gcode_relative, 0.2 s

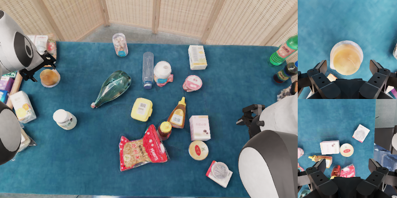R 332 -252 312, 1 2 -100, -100 1 -1, 85. L 632 469 61, -1 1 -100, -73 69 1, 85. Camera 228 1 829, 37 0 -93, 5 -100 2

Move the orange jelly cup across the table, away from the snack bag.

T2 G91 G1 X-0.1 Y0.0 Z-12.1
